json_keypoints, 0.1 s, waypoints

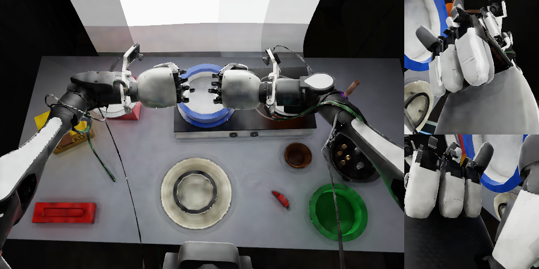R 559 -54 158, 16 22 -96, 5 -98 -21, 36, tips 44 103 67, 46 40 73, 26 75 5, 39 74 -10, 51 73 -28. L 559 93 159, 35 -33 -88, -12 -94 31, 36, tips 18 -103 78, 19 -41 79, 18 -73 13, 35 -73 3, 51 -72 -7. Camera 150 -8 870, 36 4 -93, 2 -100 -4
{"right": {"points": [539.5, -79.6, 273.6, 557.5, -26.1, 164.1, 560.5, -81.0, 152.2], "thumb": [43.6, 102.7, 67.2], "index": [46.5, 40.2, 73.5], "middle": [25.7, 74.6, 4.9], "ring": [39.1, 74.2, -9.8], "little": [51.4, 73.0, -27.9]}, "left": {"points": [517.0, 132.6, 264.7, 555.4, 66.4, 168.1, 561.9, 119.5, 150.7], "thumb": [18.3, -103.1, 77.6], "index": [18.9, -40.9, 78.7], "middle": [17.5, -73.0, 13.3], "ring": [34.6, -72.6, 2.8], "little": [51.2, -71.7, -7.2]}}

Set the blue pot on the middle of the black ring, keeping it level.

{"right": {"points": [538.6, -79.3, 273.7, 556.9, -23.3, 164.8, 559.8, -82.9, 151.7], "thumb": [43.7, 101.5, 67.0], "index": [46.5, 41.1, 73.2]}, "left": {"points": [520.5, 130.6, 261.6, 557.9, 60.6, 166.3, 564.8, 119.0, 146.4], "thumb": [18.3, -102.9, 77.6], "index": [19.0, -41.0, 78.7]}}
